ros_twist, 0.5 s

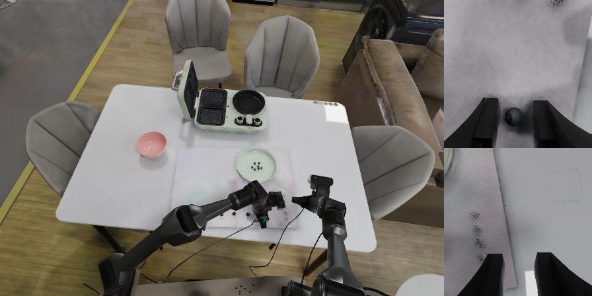R 303 -340 145, 47 -5 -88, -11 -99 0, 23. L 288 -183 20, 5 -24 -97, -98 -19 0, 24. Camera -99 -29 1029, 56 3 -83, 9 -100 3

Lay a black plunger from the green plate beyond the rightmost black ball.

right_twist: {linear: {x: 0.000, y: 0.000, z: 0.000}, angular: {x: 0.00, y: 0.00, z: 0.00}}
right_gripper: {position: 0.022}
left_twist: {linear: {x: -0.003, y: 0.172, z: 0.070}, angular: {x: -0.01, y: -0.03, z: 0.26}}
left_gripper: {position: 0.023}
